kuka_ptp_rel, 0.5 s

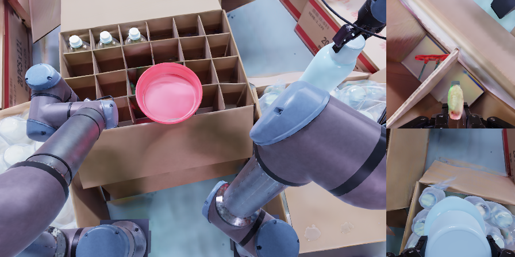R joints 51 -76 79 -94 -90 123, 548 -491 639, 0 0 -100, 31 -95 0, 80. L joints 93 -83 129 -135 -90 -51, 417 372 395, 0 0 -100, -81 58 0, 22. Camera 36 -1 1291, 36 -2 -93, -3 -100 1

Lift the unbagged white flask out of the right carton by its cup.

R: PTP_REL {A1 0.01, A2 0.00, A3 0.06, A4 -0.06, A5 0.00, A6 0.02}
R: GRIP(52.6)
L: PTP_REL {A1 0.13, A2 0.09, A3 -0.15, A4 0.09, A5 -0.22, A6 0.14}
L: GRIP(32.3)
